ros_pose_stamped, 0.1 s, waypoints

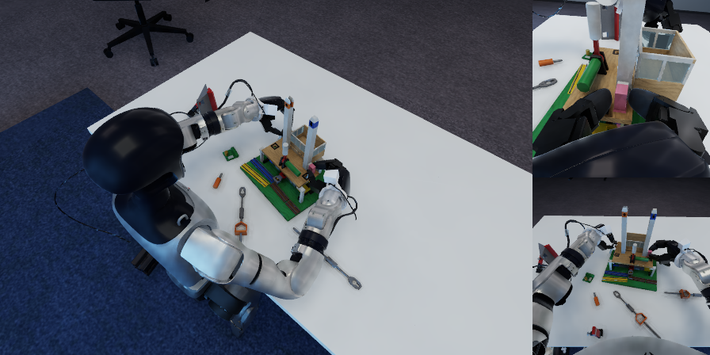R 373 -95 90, 8 96 -26, 100 -6 8, 17, tips -12 71 128, -12 97 125, -49 43 59. L 447 69 75, 8 -58 -81, 98 -9 16, 24, tips 7 66 126, 8 97 132, 46 40 57. Camera -106 -358 794, 43 39 -81, 67 -74 0
right_pose: {position: {x: 0.3728, y: -0.0948, z: 0.0902}, orientation: {x: -0.561, y: -0.562, z: -0.462, w: 0.394}}
right_gripper: {position: 0.0173}
right_thumb: {thumb_x: -0.0121, thumb_y: 0.0713, thumb_z: 0.1278}
right_index: {index_x: -0.0122, index_y: 0.0967, index_z: 0.1251}
right_middle: {middle_x: -0.0491, middle_y: 0.0430, middle_z: 0.0594}
left_pose: {position: {x: 0.4469, y: 0.0688, z: 0.0746}, orientation: {x: 0.718, y: 0.625, z: -0.168, w: 0.255}}
left_gripper: {position: 0.0237}
left_thumb: {thumb_x: 0.0069, thumb_y: 0.0657, thumb_z: 0.1260}
left_index: {index_x: 0.0082, index_y: 0.0973, index_z: 0.1325}
left_middle: {middle_x: 0.0457, middle_y: 0.0400, middle_z: 0.0574}

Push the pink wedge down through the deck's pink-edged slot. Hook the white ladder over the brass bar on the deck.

right_pose: {position: {x: 0.3728, y: -0.1106, z: 0.0956}, orientation: {x: -0.560, y: -0.561, z: -0.464, w: 0.396}}
right_gripper: {position: 0.0242}
right_thumb: {thumb_x: -0.0121, thumb_y: 0.0716, thumb_z: 0.1277}
right_index: {index_x: -0.0121, index_y: 0.0961, index_z: 0.1249}
left_pose: {position: {x: 0.4466, y: 0.0676, z: 0.0677}, orientation: {x: 0.720, y: 0.624, z: -0.172, w: 0.251}}
left_gripper: {position: 0.0000}
left_index: {index_x: 0.0083, index_y: 0.0977, index_z: 0.1326}
